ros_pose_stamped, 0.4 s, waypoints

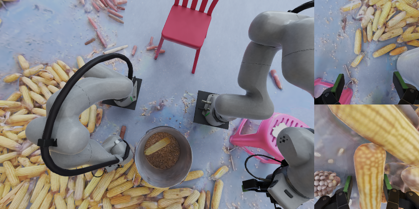R 457 -316 9, 26 2 -97, 96 6 26, 59. L 348 386 503, 45 -1 -89, 0 -100 1, 91. Camera 212 -40 1145, -20 -4 -98, -21 98 0
right_pose: {position: {x: 0.4566, y: -0.3160, z: 0.0090}, orientation: {x: 0.678, y: 0.724, z: 0.096, w: 0.088}}
right_gripper: {position: 0.0591}
left_pose: {position: {x: 0.3478, y: 0.3863, z: 0.5029}, orientation: {x: 0.972, y: 0.002, z: 0.233, w: 0.007}}
left_gripper: {position: 0.0908}

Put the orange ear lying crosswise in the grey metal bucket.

right_pose: {position: {x: 0.4553, y: -0.3157, z: 0.0122}, orientation: {x: 0.678, y: 0.724, z: 0.096, w: 0.085}}
right_gripper: {position: 0.0073}
